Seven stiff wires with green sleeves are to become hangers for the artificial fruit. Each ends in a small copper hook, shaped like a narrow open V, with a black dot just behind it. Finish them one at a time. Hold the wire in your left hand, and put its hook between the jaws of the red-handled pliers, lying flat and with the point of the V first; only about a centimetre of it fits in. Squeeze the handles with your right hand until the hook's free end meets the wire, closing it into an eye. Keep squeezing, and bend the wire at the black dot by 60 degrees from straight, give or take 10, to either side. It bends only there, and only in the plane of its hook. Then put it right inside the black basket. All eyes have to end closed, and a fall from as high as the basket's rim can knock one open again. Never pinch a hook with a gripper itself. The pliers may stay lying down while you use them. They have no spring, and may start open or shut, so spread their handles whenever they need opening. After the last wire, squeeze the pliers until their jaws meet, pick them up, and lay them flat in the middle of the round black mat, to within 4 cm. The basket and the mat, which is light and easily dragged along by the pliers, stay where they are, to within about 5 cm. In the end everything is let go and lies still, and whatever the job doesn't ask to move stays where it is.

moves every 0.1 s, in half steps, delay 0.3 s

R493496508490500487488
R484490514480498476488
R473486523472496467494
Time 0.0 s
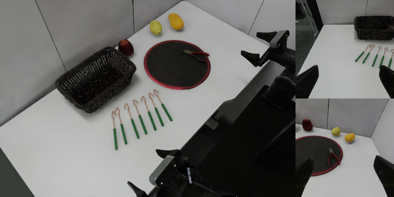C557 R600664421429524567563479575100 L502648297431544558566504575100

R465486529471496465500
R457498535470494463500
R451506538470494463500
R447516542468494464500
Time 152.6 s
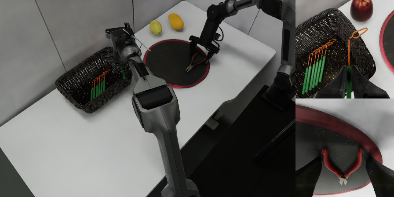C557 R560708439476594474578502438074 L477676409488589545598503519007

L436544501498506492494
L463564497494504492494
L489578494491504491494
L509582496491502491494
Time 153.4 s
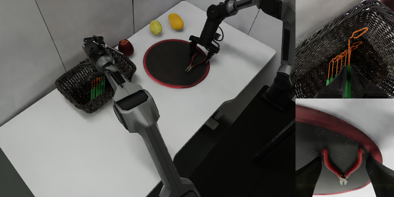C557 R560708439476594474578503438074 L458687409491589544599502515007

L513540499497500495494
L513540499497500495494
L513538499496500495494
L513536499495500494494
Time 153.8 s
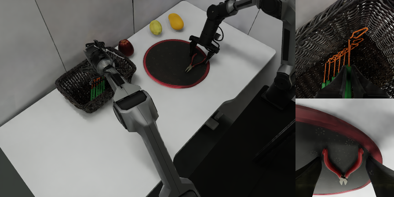C557 R560708439476594474578503438074 L458695409493591541599501515007

L513532499495500494494
L510528498497500495494
L510526498
L510522498
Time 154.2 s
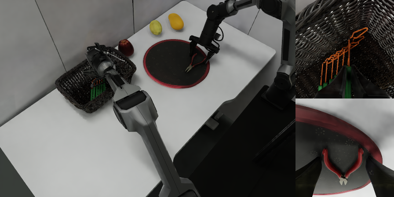C557 R560708439476594474578503438074 L458700409493591540599501515007

L510520498
L512516497
L512514497497500495494
L512514497496500495494
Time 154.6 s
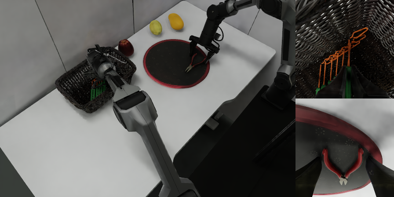C557 R560708439476594474578503438074 L458702409493591540599501515007

L512514497497500495494
L510512498
L508506498
L506504499
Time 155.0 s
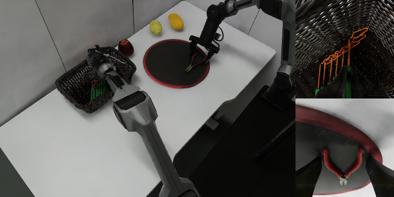C557 R560708439476594474578503438074 L459703409493591540599501515007

L505504497
hold
hold
hold
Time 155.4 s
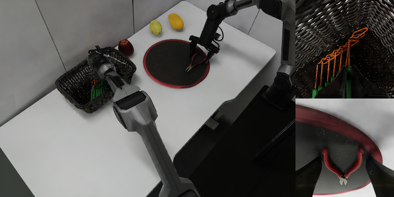C557 R560708439476594474578503438074 L459704409494592539599500515007

hold
L500496500500500500514
L500494500500500500510
L502470499500500500507
L503444497
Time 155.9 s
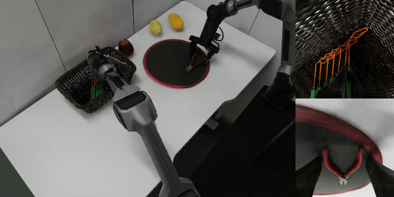C557 R560708439476594474578503438074 L460704409495592539599499515007

R500500500500500500460 L509420491
R500500500500500500460 L512404488
R500500500500500500460 L519404480
R500500500500500500460 L527416472
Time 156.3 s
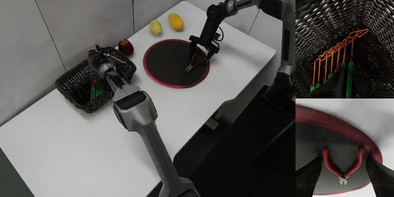C557 R560708439476594474578503438067 L461701408496593537599498514017

R500500500500500500460 L533428463
R500500500500500500460 L534432460
L536438455
L538440454
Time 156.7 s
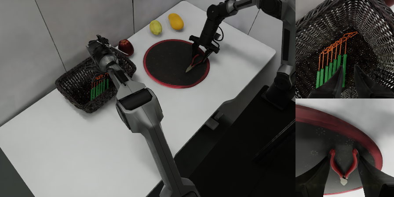C557 R560708439476594474578503438048 L465687405496592539599498514017

R500480500 L536450455
R500460500 L533454461
R496434500 L523464469
R492418502501500502490 L518470476
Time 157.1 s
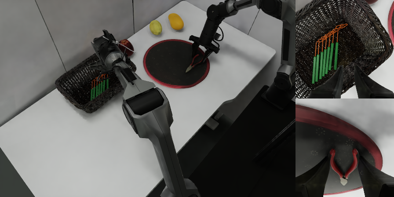C557 R560708439476594474578503438048 L472677397497592538599497514017

R482414504502502504490 L505480487
R474416501501504502490 L498488496
R457432502501506502490 L492490502
R443444504500508500490 L492492502
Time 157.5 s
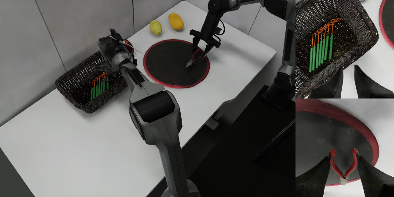C557 R559699440475593474578503438048 L478672392497593538599497514017

R434476506500510500490 L492492502
R430506506499510498490 L490492502
R444540504497508497490 L493492503
R455558503497506497490 L496494502
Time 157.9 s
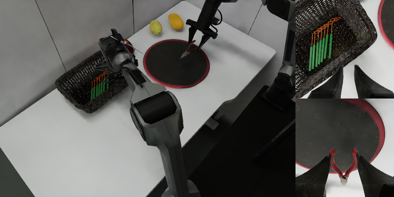C557 R551688442473593477576506435048 L478672391497592538599498514017

R469562503 L496496502
R476558505500504500490
R481538502
R485532500
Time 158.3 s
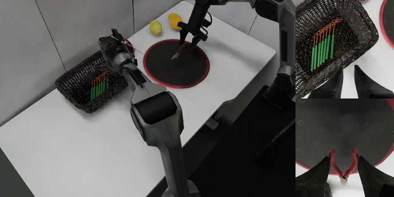C557 R544694443475594476573502432048 L477671391495592539599499515017

R488530497
R489530494
R492528493
R494526492
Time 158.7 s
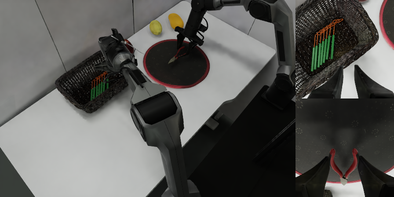C557 R542701444474594477572503431048 L477671392495592539599499515017

R494524492
R495520494
R496520491
R496522491498500501490
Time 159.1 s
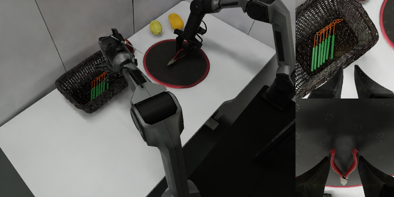C557 R541704444474594477572503430048 L477671392495592539599499515017

R497520493
R497514493
R497508493
R497506493
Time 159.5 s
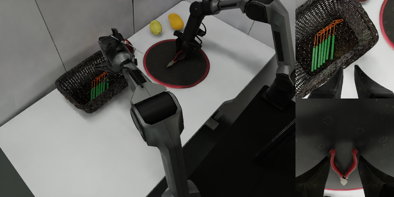C557 R541707444474594477572503430048 L477671392495592539599499515017

R497506493
R497506493
R497504493
R497502495
R498502496
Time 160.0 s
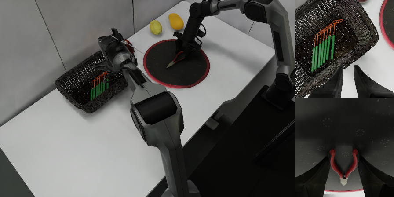C557 R541708444474594477572503430048 L477671392495592539599499515017

hold
hold
hold
R502502499499500498514
